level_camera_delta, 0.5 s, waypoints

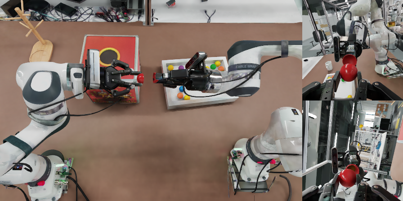R 33 552 313, -98 -18 -6, -19 97 16, 34. L -36 555 311, 97 23 12, 8 17 -98, 34. Camera 1027, 2 92 38, 100 -2 0

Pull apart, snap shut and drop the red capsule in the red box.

R481499499500497502466 L516499502500502496466
